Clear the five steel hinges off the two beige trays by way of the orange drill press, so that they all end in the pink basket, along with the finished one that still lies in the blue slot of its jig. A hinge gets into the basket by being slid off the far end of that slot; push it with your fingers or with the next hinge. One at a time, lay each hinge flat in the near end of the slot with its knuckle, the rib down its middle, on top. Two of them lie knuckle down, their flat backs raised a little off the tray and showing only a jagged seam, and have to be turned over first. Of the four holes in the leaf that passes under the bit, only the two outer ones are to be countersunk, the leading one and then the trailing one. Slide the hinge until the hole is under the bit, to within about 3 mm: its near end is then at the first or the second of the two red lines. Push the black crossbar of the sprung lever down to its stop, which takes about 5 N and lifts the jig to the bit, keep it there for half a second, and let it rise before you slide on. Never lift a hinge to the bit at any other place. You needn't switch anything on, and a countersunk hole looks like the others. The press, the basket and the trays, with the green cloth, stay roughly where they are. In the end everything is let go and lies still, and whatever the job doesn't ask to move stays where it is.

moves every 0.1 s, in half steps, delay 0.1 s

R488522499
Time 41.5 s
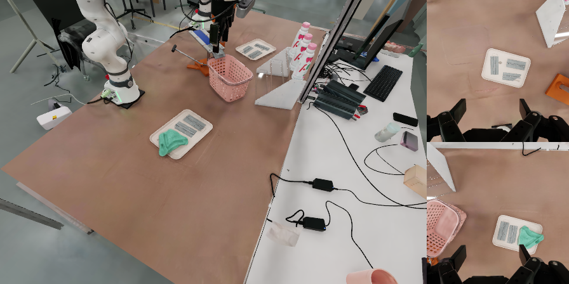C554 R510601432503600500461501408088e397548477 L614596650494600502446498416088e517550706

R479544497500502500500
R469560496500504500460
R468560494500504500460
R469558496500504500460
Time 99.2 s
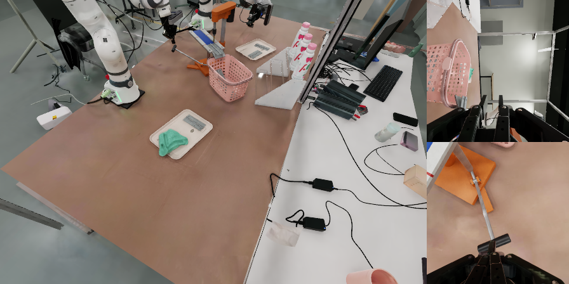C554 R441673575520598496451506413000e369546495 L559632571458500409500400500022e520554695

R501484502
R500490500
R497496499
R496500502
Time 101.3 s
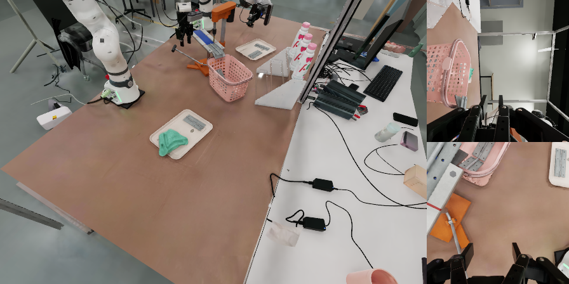C554 R465660544504598479449484416068e374545493 L559632571458500409500400500022e520554695

R537500441496502505500
R534502440495502503500
R532504439495502503500
R530506440
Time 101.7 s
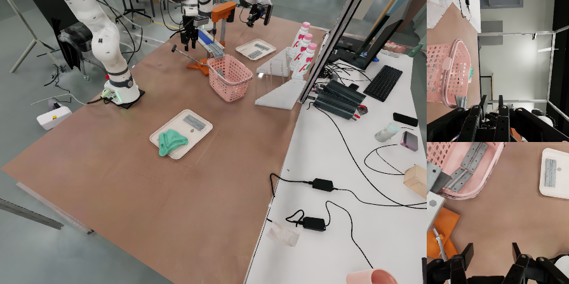C554 R472660531500597476448479417068e378545492 L559632571458500409500400500022e520554695

R529506438499502503500
R528506436499502503500
R526510435
R524512436498500501500
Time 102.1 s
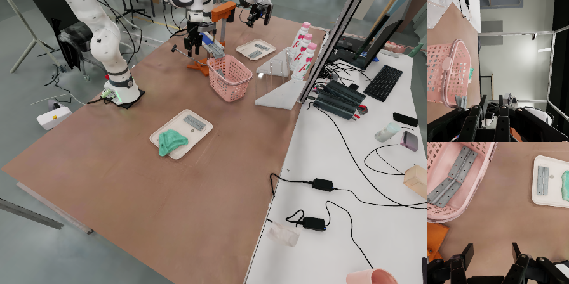C554 R477662518497597475447477418068e380545491 L559632571458500409500400500022e520554695

R521512435499502503500
R519514436
R518516435502502499500
R514516435
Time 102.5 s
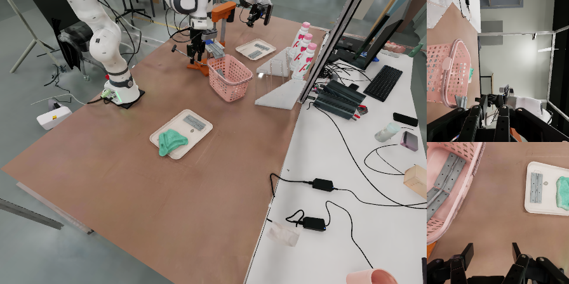C554 R481664504495597475447476419068e382545490 L559632571458500409500400500022e520554695

R509518435504500498500
R508516436504502500500
R507518434
R505520435504502500500
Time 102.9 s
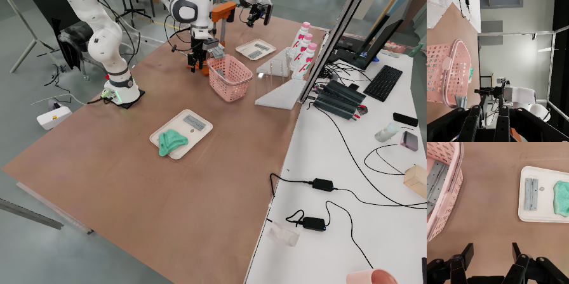C554 R483668490495597477445478419068e383545488 L559632571458500409500400500022e520554695

R504524437505500497500
R503522436505500497500
R499524436505502497500
R498524438506502499500
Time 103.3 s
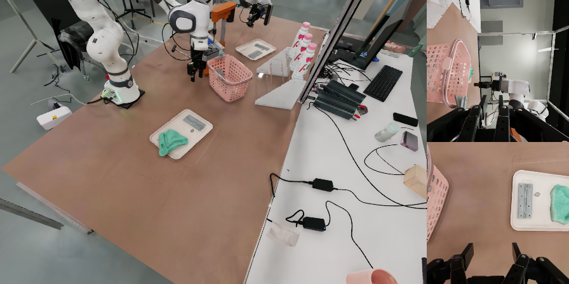C554 R484672477495598481444482419068e385545486 L559632571458500409500400500022e520554695

R498526438508502498500
R497526437510502497500
R493526438509500495500
R492526439507500496500
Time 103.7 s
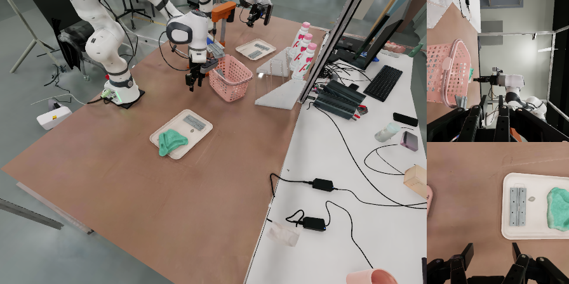C554 R483678463496599487443487419068e387545483 L559632571458500409500400500022e520554695

R491530442507502496500
R492534444510502497500
R492534444510500497500
R492534448510500497500
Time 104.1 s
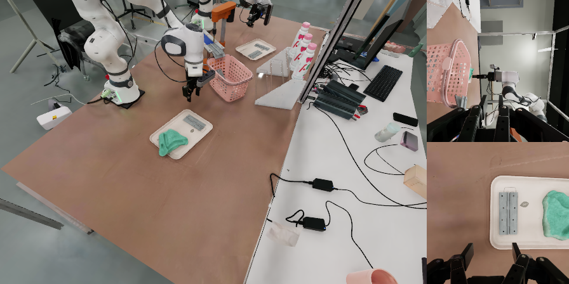C554 R480684451498600493442493419068e391546480 L559632571458500409500400500022e520554695

R495532460507502496500
R496528471505500497500
R499526480504500498500
R500522487
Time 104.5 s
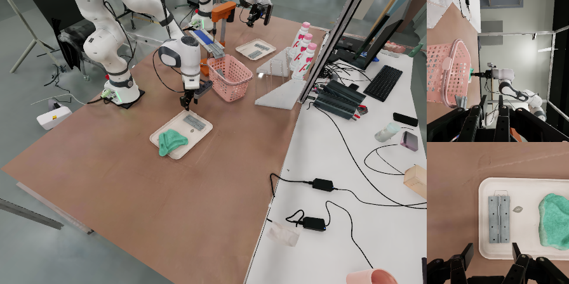C554 R478691443499600498441498419068e396547477 L559632571458500409500400500022e520554695

R500522487502500499500
R501518488
R500514491
R501512493
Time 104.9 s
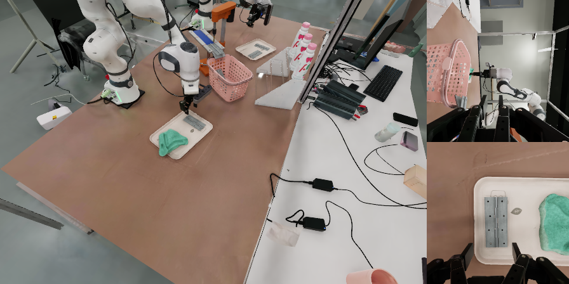C554 R478695440499600499441499419068e400549476 L559632571458500409500400500022e520554695

R500514496
R502514495502500499500
R502512495
R503508496
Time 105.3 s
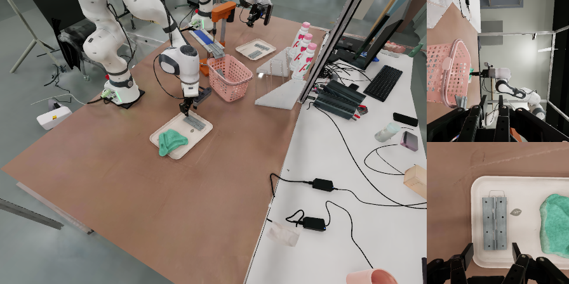C554 R477697440499600500441500419068e402549475 L559632571458500409500400500022e520554695

hold
hold
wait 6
R503522496
R506544495
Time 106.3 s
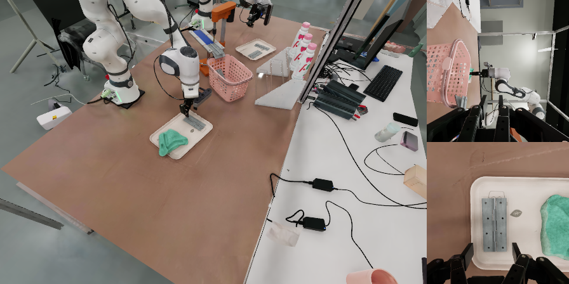C554 R478698439500600500441500419068e404550475 L559632571458500409500400500022e520554695

R508558494
R511554495
R507538496
R504530498
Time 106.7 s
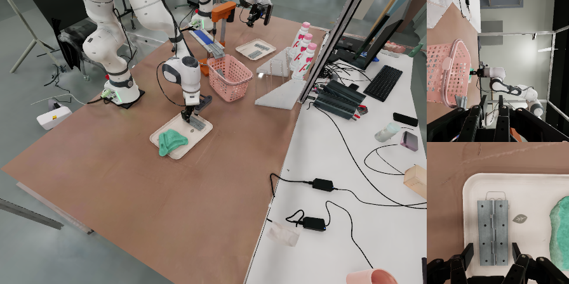C554 R479709438499600500441500419068e413554472 L559632571458500409500400500022e520554695

R502522499
R502518499
R502508499
hold
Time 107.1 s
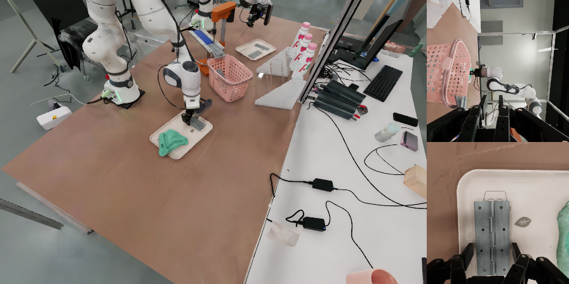C554 R479714438500600500441500419068e417557471 L559632571458500409500400500022e520554695

R500496500500500500460
R500498500500500500460
R500490500500500500460
R500480500500500500460
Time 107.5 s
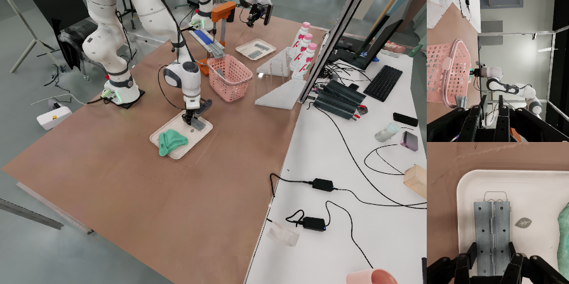C554 R479714438500600500441500419056e417557471 L559632571458500409500400500022e520554695

R497450499500500500460
R496428500500500500460
R496424502
R496438502
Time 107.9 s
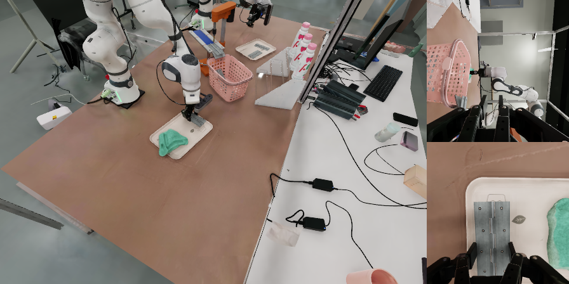C554 R479703438500600500441501420056e409553473 L559632571458500409500400500022e520554695

R497474499
R497494499
hold
hold
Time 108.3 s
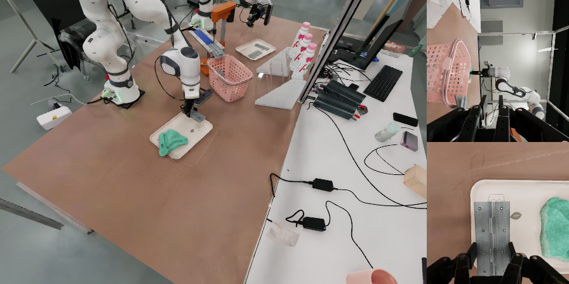C554 R479698438500600501441500420056e403550474 L559632571458500409500400500022e520554695

hold
hold
hold
R505470506504500491490
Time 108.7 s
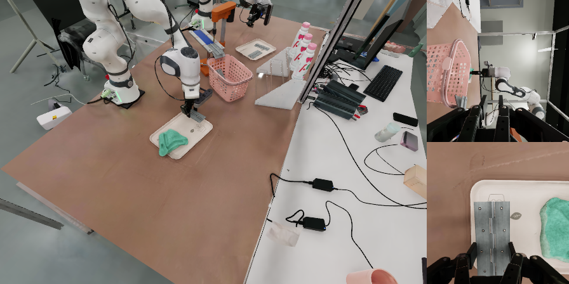C554 R479698438500600500441500419056e402550475 L559632571458500409500400500022e520554695

R511442512508498485490
R520412539514494475490
R528410560517494471490
R541426576519494470490
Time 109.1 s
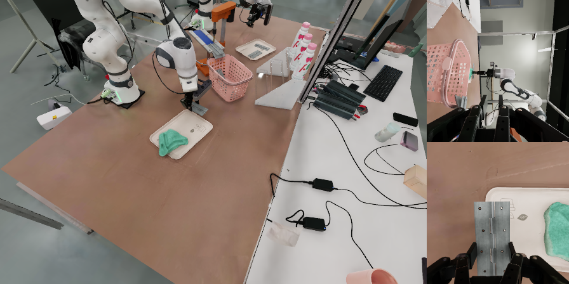C554 R483685443513599506443513419056e392547477 L559632571458500409500400500022e520554695

R543440575517492476490
R540458565514492479490
R536462558513494482490
R532468553512496485490
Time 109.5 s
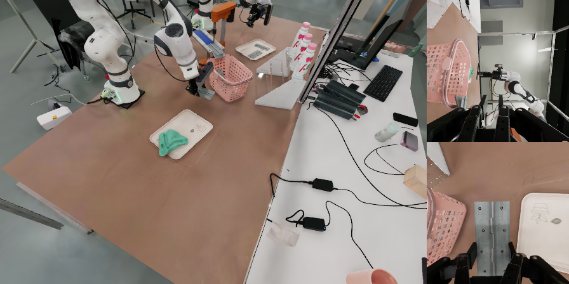C554 R492673457529594518451531418056e383545480 L559632571458500409500400500022e520554695

R533466553512494485490
R534466554512494485490
R534466554514494484490
R534468554514492484490
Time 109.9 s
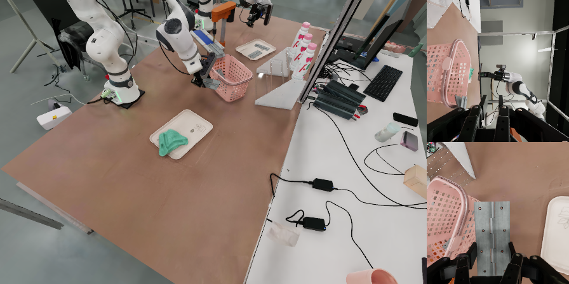C554 R499666468538588527458543420056e380545481 L559632571458500409500400500022e520554695

R534468554515492486490
R534470554514492488490
R537470555514492488490
R539472554516494487490
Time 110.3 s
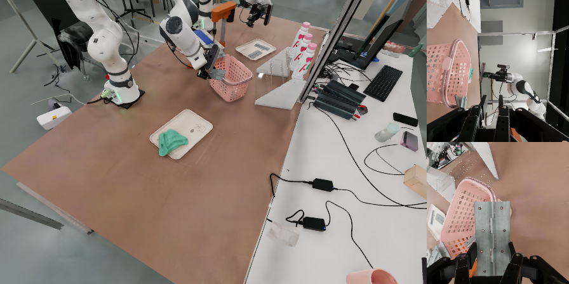C554 R506659480544581538468555423056e381545481 L559632571458500409500400500022e520554695

R538474553516494487490
R536474553517492489490
R538474557515492490490
R540474556518492491490
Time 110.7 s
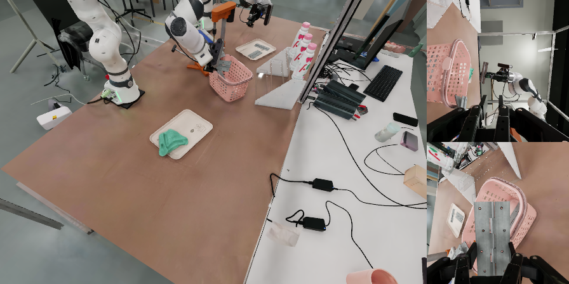C554 R513654492548572550476565428056e384545482 L559632571458500409500400500022e520554695

R540476556518494491490
R539476554518492491490
R539476554518492491490
R541476558521492492490
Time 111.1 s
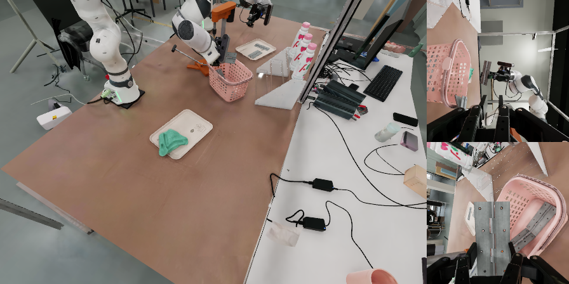C554 R521649503549562561484575436056e390546482 L559632571458500409500400500022e520554695

R541478555521494492490
R541480558520494495490
R539478559520494495490
R541476558521494494490
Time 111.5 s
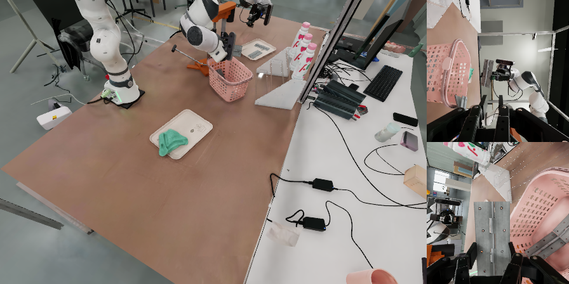C554 R528645516548551571490584447056e398548484 L559632571458500409500400500022e520554695

R541478555524494494490
R540480556522494495490
R541478558522494495490
R541478558522496495490
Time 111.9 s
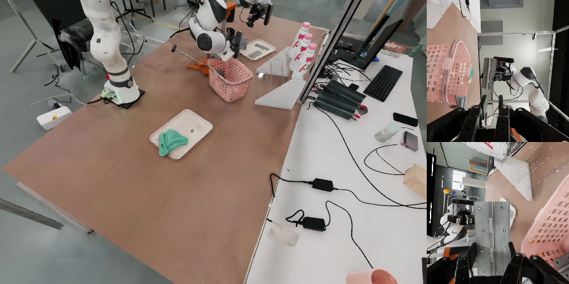C554 R536640528546537581494592461056e407551486 L559632571458500409500400500022e520554695

R540478556525496496490
R539480554525496496490
R540478556525496496490
R541478555525498496490
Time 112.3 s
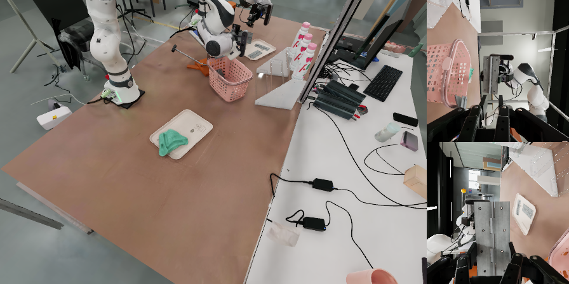C554 R543636540543522587497597477056e416555488 L559632571458500409500400500022e520554695

R539480554525498496490
R523488533514498497490
R520490526512498496490
R520484526513500498490
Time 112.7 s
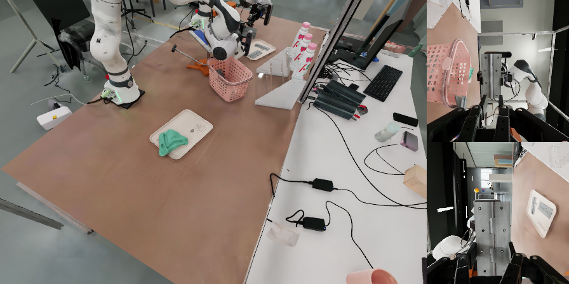C554 R549634550542509590499600490056e424560490 L559632571458500409500400500022e520554695

R522490534514500497490
R515498521508500498490
R512492514
R512490514504500498490
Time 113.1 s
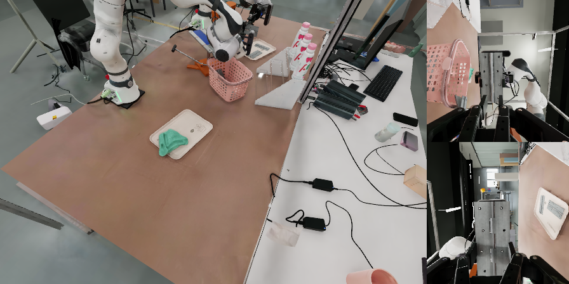C554 R552633555541503591499600497056e427562491 L559632571458500409500400500022e520554695

R511492517
R510498515
R508496507502502499490
R509494509504500500490
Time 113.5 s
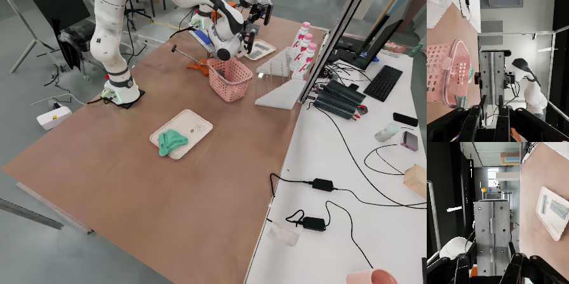C554 R554633558541502591500600498056e428563491 L559632571458500409500400500022e520554695

R509496513
R509496513
R505494506
R504494500
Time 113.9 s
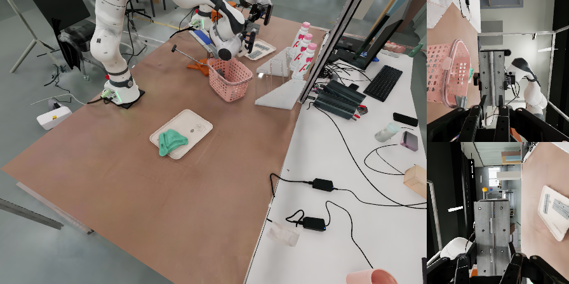C554 R555632560541501591499600499056e429564492 L559632571458500409500400500022e520554695

R504494498
R504494498
R502496499
R502496499
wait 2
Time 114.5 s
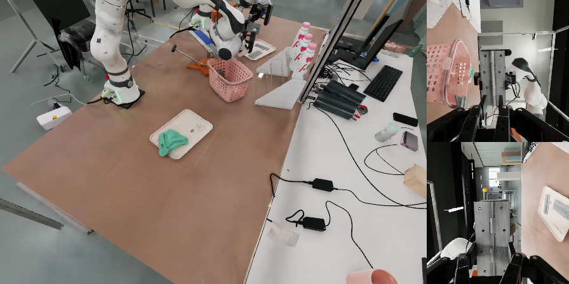C554 R555632560541500591500600500056e429564492 L559632571458500409500400500022e520554694

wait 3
L493500481501500502500
L489502465
L489504465
L493504472
L497500481501500502500
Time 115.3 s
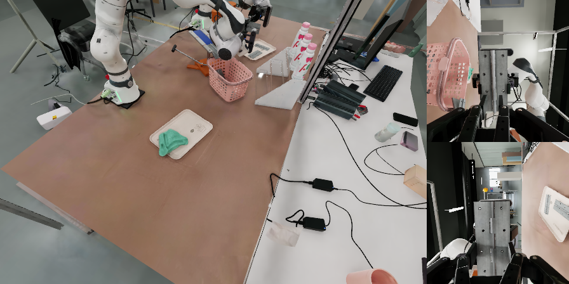C554 R555632560541500591500600500056e429564492 L556632566458500409501400500022e521555692

L495500478
L495502480
L495502487
L495500487
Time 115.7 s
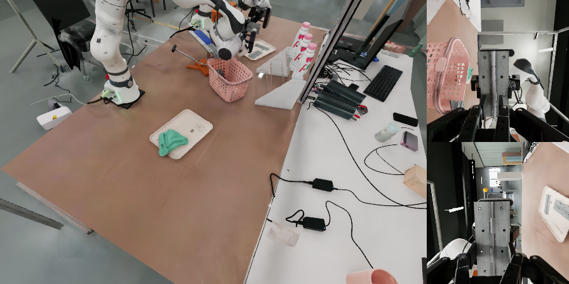C554 R555632560541500591500600500056e429564492 L555633562458500409501400499022e521556690

L495500485
L496500488
L498500492
L499498494
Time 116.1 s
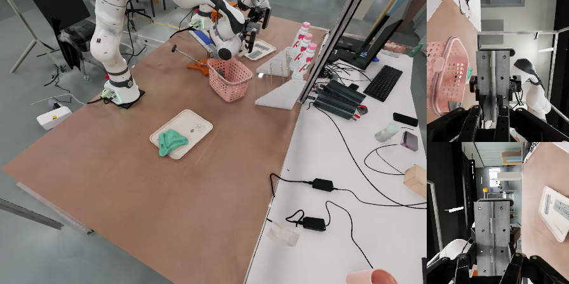C554 R555632560541500591500600500056e429564492 L554633560458500409501400499022e521556690

L499500494501500502477
L500500496501500502477
L501500497500500500480
L499500498500500500490
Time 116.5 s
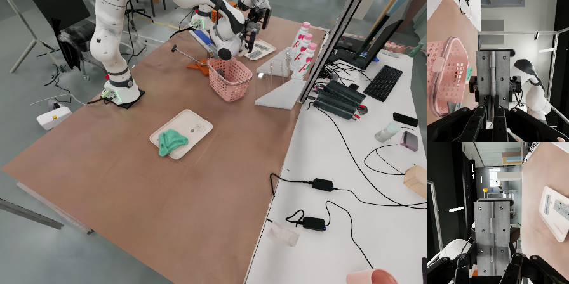C554 R555632560541500591500600500056e429564492 L554632559458500409502400499009e521556689

L499500498500500500493
L499500498500500500493
L499500498500500500493
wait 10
R501500502500500500517
R501500502500500500517
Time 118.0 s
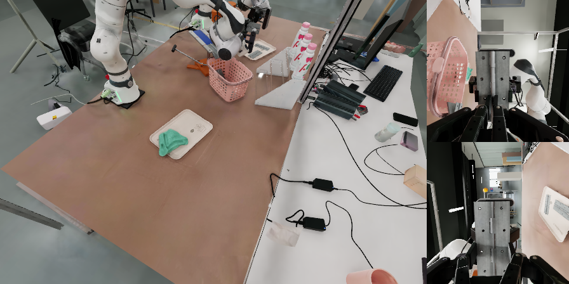C554 R555632560541500591500600500056e429564492 L554632559458500409502400499007e521556689

R495500496495498503517
R495504485488496508510
R487502466479488515500 L505498506
R483500462474484520500 L503498505
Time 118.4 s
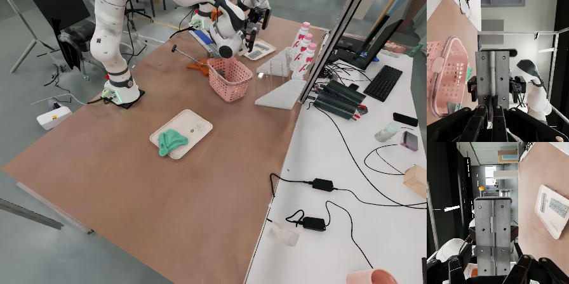C554 R554632559538507592496600494073e428563491 L554633559458500409502400499007e521557689

R481502458471484522500 L497498504
R478504462471484522500
R475502463470482520460
R475496463471480519460
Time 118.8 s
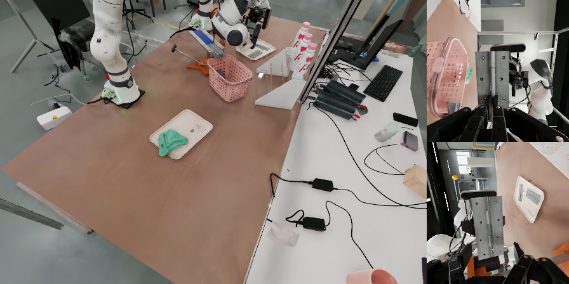C554 R550632551524530592484595473071e425561490 L554632559458500409502400499007e521556689

R470494464470482520460
R468492467469482518460
R464484478468482516460
R462480483468482516462
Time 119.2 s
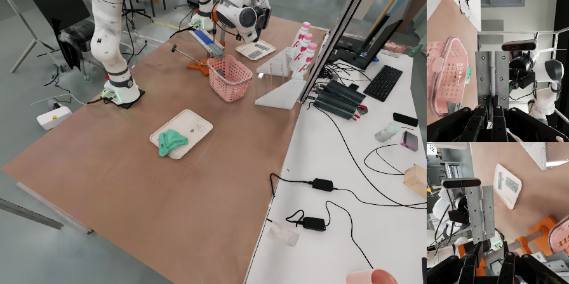C554 R543629546506552585478584451033e424560490 L554632559458500409502400499007e521556689

R461478489467482515472
R459474494469482514483
R456470498466484513493
R457468499464484509500
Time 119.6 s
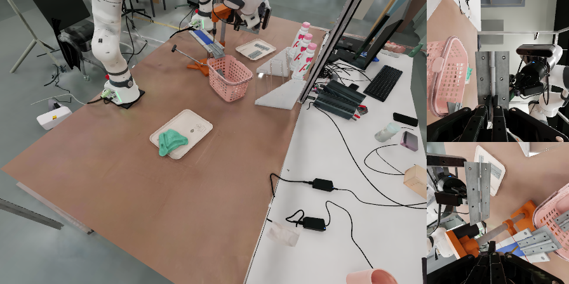C554 R534623545489570571479568430000e423560492 L554632559458500409502400499007e521556689

R453464504462484506500 L504494507504500500493
R451464505463486503500 L505488515506502499493
R454466506466492499500 L505464527516504496493
R459470507470496498500 L504448534522506495493
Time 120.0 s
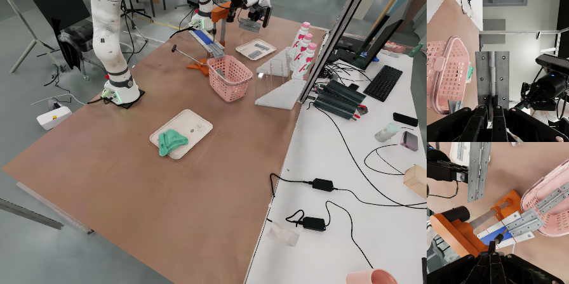C554 R524615547481585549487547413000e420558495 L555630561457503410501400496007e519555692

R463476507474498497500 L502440535524506494493
R468482507478500496500 L489444528521508496493
R468484507479502495500 L480450517522510495493
R464482509478504493500 L477442512522510495493
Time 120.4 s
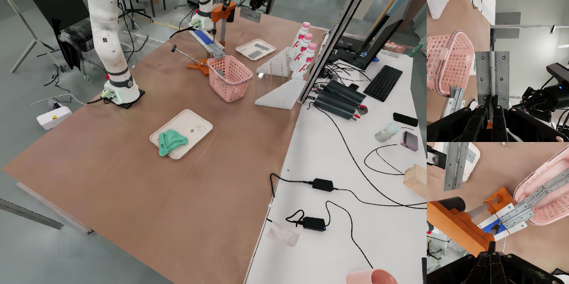C554 R516609550483593532490531405000e414555498 L553618568452519414497402480007e512549700

R478490505487502496500 L488456506516504496493
R480496505488504495500 L480466510513504495493
R478498505483508493500 L466468513518508495493
R463492516479506490500 L456444515521510494493
